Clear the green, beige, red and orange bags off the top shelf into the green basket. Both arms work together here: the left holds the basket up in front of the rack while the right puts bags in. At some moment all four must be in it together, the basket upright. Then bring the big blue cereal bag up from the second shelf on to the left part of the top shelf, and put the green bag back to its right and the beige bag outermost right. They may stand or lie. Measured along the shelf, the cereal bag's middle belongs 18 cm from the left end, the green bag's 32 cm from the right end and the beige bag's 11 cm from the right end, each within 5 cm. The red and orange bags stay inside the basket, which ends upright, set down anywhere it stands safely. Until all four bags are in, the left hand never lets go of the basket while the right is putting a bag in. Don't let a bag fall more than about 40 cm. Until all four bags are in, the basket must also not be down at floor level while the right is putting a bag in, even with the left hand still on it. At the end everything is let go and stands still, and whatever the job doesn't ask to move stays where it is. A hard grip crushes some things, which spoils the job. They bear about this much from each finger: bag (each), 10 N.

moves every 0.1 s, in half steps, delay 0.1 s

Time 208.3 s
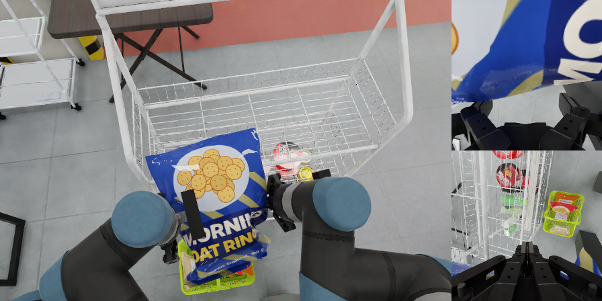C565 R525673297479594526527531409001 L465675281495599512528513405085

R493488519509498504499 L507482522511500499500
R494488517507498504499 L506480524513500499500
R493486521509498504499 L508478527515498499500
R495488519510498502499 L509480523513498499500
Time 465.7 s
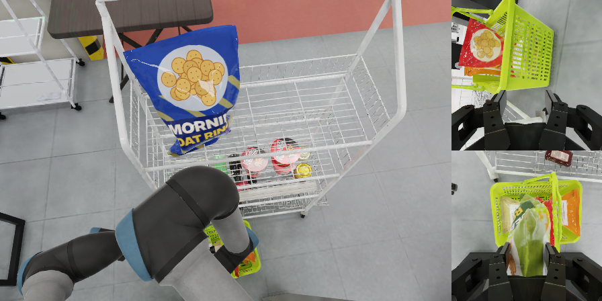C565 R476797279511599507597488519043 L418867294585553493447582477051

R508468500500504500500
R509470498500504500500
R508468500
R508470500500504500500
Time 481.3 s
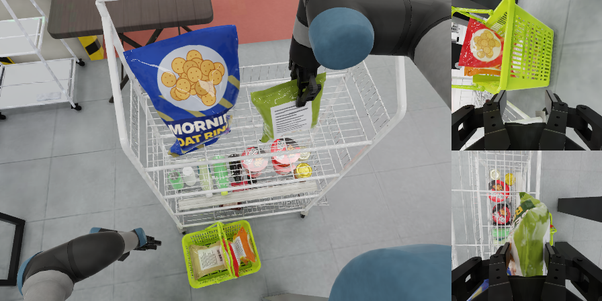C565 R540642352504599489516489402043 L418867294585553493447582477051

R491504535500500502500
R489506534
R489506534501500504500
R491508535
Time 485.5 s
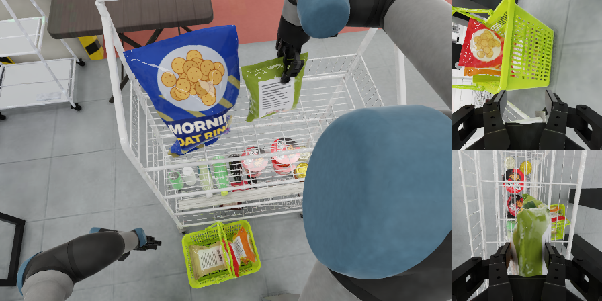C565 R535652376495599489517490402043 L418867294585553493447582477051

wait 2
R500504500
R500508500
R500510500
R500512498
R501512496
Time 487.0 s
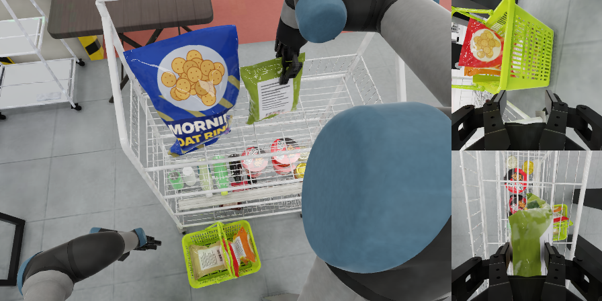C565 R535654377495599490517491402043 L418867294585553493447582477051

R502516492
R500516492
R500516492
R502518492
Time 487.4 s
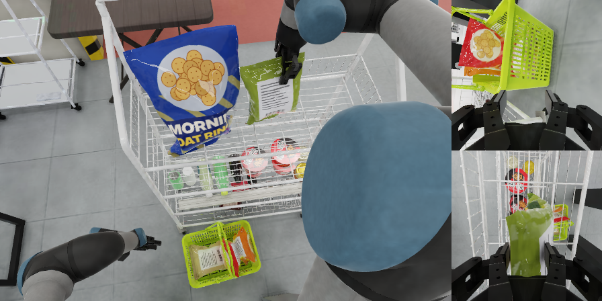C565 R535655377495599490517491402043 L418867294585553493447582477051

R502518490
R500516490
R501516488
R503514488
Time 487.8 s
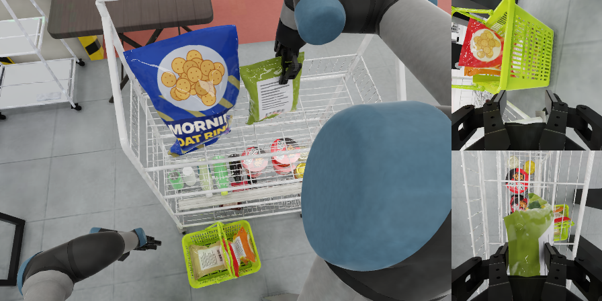C565 R535655377495599491517492402043 L418867294585553493447582477051

R503514488
R502514490
R502514490
R503514488
R503514488
R503514488
R503514488
R503514488
R502514490
R502504490
R503492488
R503494488
R502500492
R503502497
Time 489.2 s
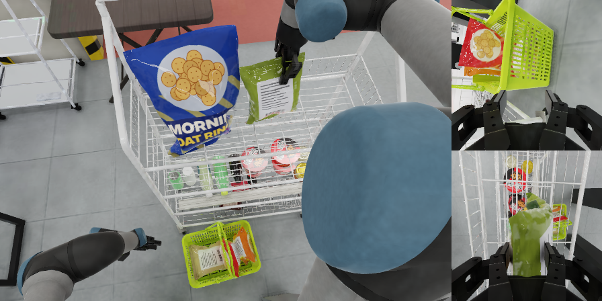C565 R535654376495599489517490402043 L418867294585553493447582477051

R503502497
R503502497
R503502497
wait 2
R500498498
R500496498
R502492500
R503488503
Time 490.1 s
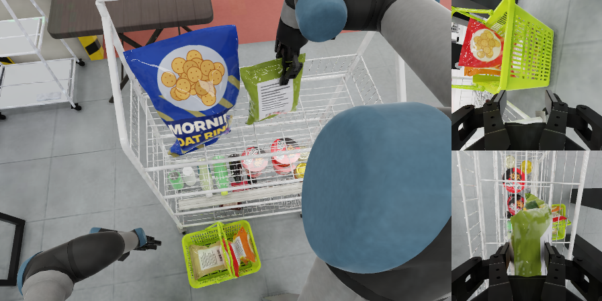C565 R535654376495599488517489402043 L418867294585553493447582477051

R507490506
R509492506
R508494508504500501500
R506494508
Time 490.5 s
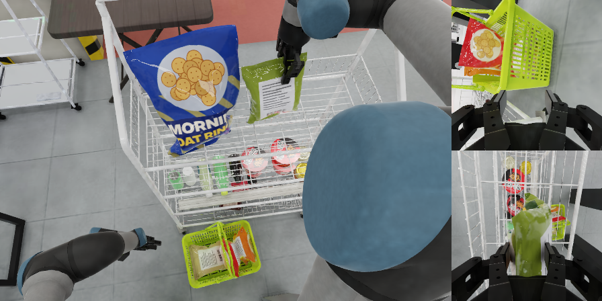C565 R536653376495599488517489402043 L418867294585553493447582477051

R504496507
R505496505
R505496505
R504496507
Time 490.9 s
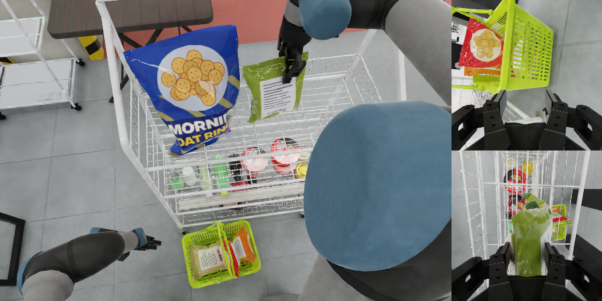C565 R537653377495599489517490402043 L418867294585553493447582477051

R504496507
R504498507
R506500508504500501500
R506500508
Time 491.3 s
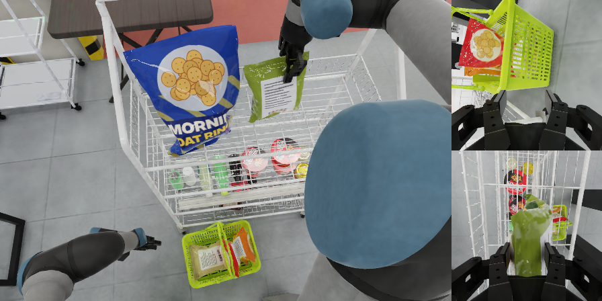C565 R537653377495599489517490402043 L418867294585553493447582477051

R504498507
R501500504
R501502504
R501502502
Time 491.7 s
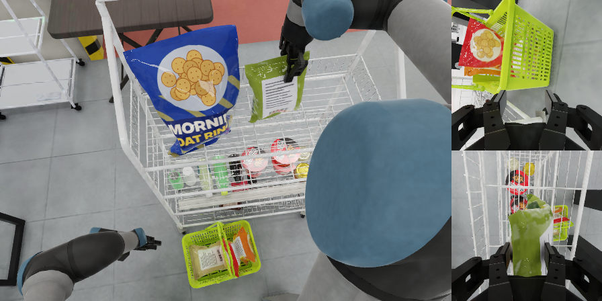C565 R538654378494599490517492402043 L418867294585553493447582477051

hold
hold
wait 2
R500500502500500500540
R500500502500500500540
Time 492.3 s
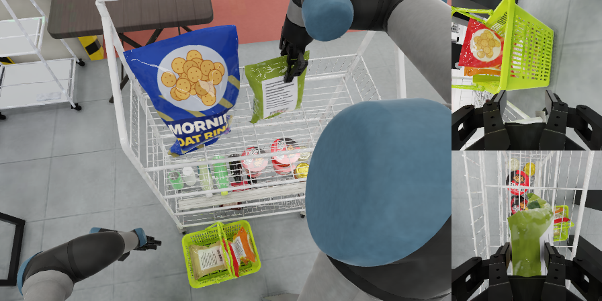C565 R538654378494599491517492402043 L418867294585553493447582477051

R500498502500500500540
R500496502502500500529
R499494512509500498517
R497492522515500498506
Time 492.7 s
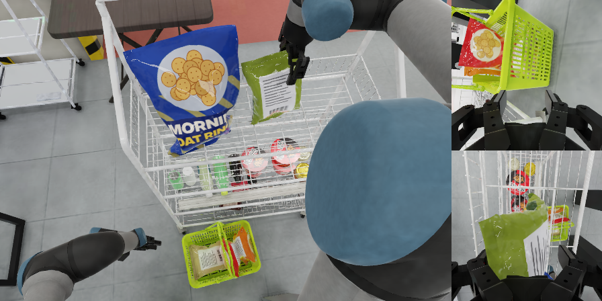C565 R538654378494599491517493402082 L418867294585553493447582477051

R494492532520500495500
R492492531522500495500
R493494529520500495500
R491498527517500498500
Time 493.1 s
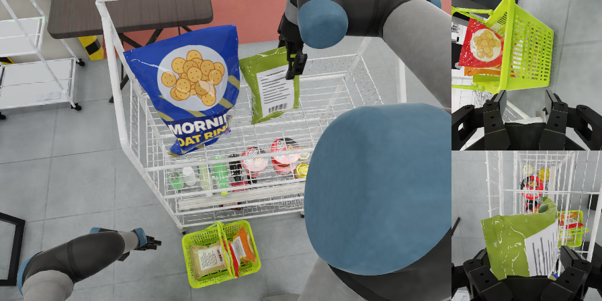C565 R538653384497600504517504402085 L418867294585553493447582477051

R491502529516500500500
R491506527516500500500
R491512527514500501500
R489516526512500501500
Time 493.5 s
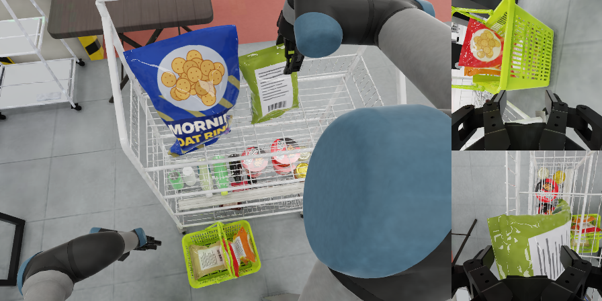C565 R537653389498599515517515403085 L418867294585553493447582477051

R489518528512500503500
R492514517508500502500
R492512517508500502500
R493514521508500502500
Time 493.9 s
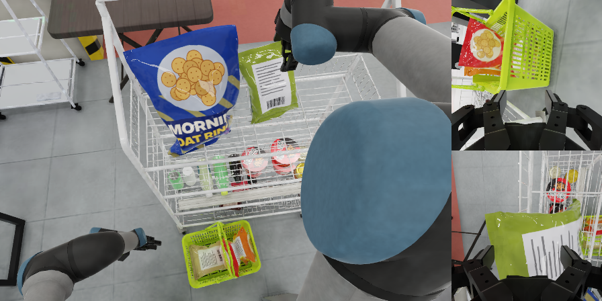C565 R536655394496598522516522404085 L418867294585553493447582477051

R493516529512500503500
R493514519508500502500
R493508521510500500500
R494508525510500500500
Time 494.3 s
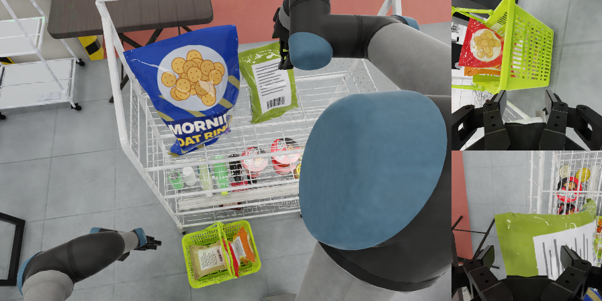C565 R535657398495596528516528405085 L418867294585553493447582477051

R491510527512500503500
R494496515510500502500
R495480505508500502500
R498476501506500501500
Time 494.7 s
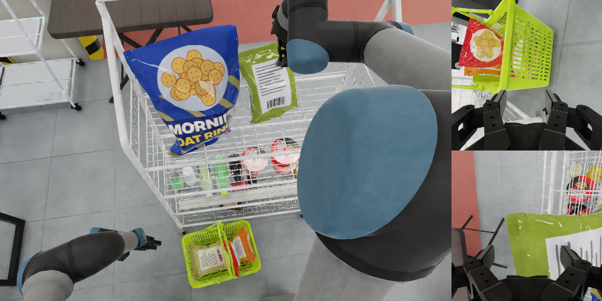C565 R534657402494594534516535408085 L418867294585553493447582477051

R499476494
R501476486
R503470480
R501480486
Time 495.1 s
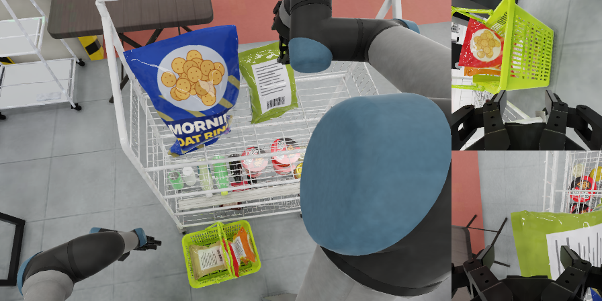C565 R534653401494593536516537408085 L418867294585553493447582477051

R503480486
R502480482
R504472476
R502480484
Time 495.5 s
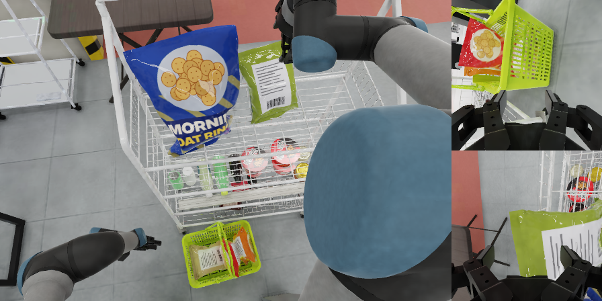C565 R535649398494593536516537408085 L418867294585553493447582477051

R503482486
R501484486
R501486488
R499492494
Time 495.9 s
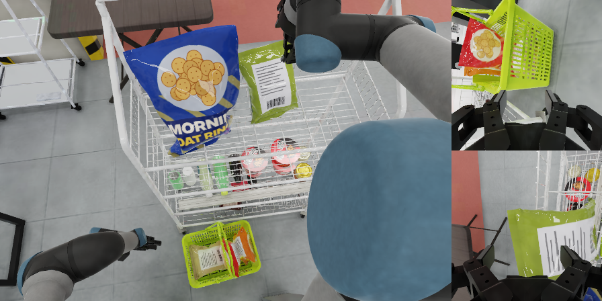C565 R535646396494593536516537408085 L418867294585553493447582477051

R500498498
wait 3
R499500487500498498500
R495504447495490495500
R490510390490480491500
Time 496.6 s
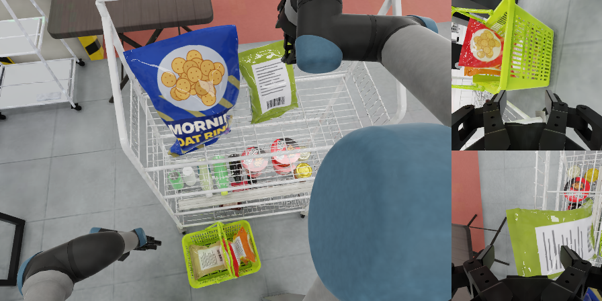C565 R535646394494593536517536408085 L418867294585553493447582477051

R485520334482470487500
R483530292479462485500
R483542261475456484500
R485554245473452485500
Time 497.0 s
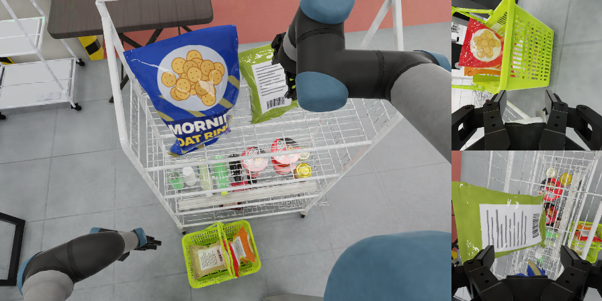C565 R533650363496597524537524410085 L418867294585553493447582477051

R487564243472452487500
R491570259476454490500
R496566289479460493500
R499556335483468496500
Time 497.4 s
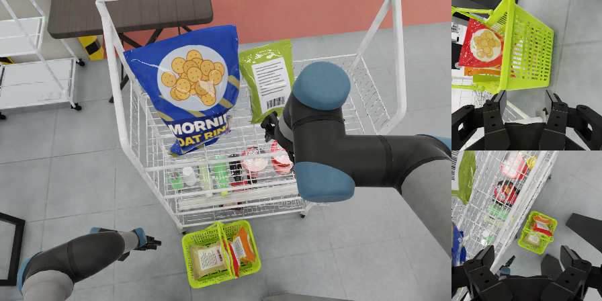C565 R532662317499600507563506422085 L418867294585553493447582477051

R499536397488480497500
R498518456494490499500
R499504489
hold
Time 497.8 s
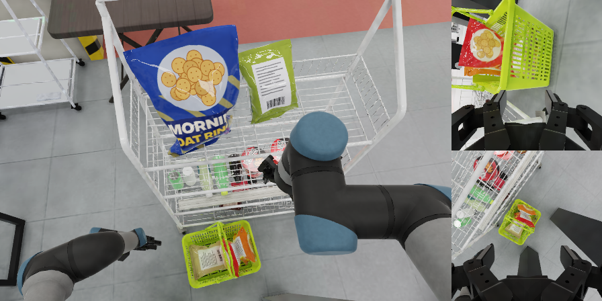C565 R532668299500600500571500430085 L418867294585553493447582477051

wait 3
R497504503500498500500
R489516512500490500500
R476536521500476500500
R462558528500464500500
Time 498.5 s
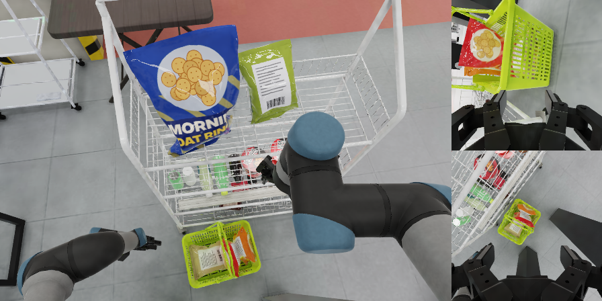C565 R531670300500600499574500433085 L418867294585553493447582477051

R451576531502452500500
R441594529502444500500
R431612520500436500500
R424628506498434500500
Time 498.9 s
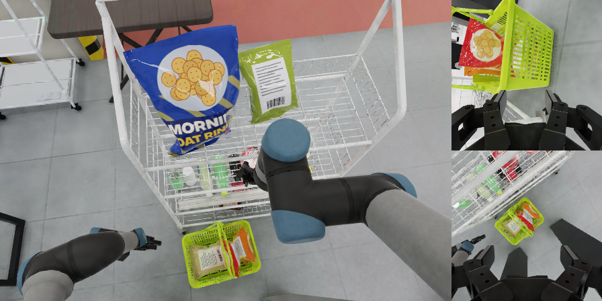C565 R521684305500600500591500459085 L418867294585553493447582477051

R420638491500430500500
R421642476500428500500
R425644461500428500500
R433640446500430500500
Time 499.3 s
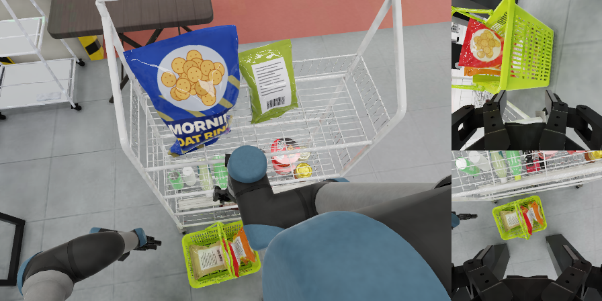C565 R507709303500600500600500502085 L418867294585553493447582477051

R444632437500434500500
R456620429500438500500
R466604430500446500500
R477584437500456500500
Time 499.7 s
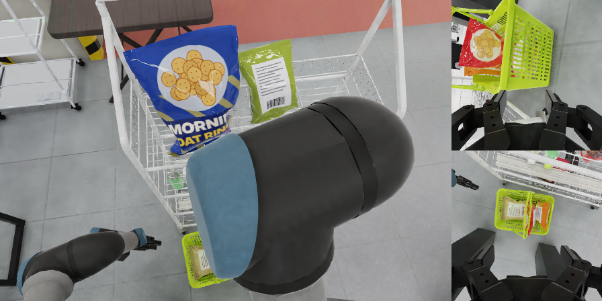C565 R497733292500600500591500542085 L418867294585553493447582477051

R484562449500468500500
R492538467498480500500
R498518485500490500500
R499506496
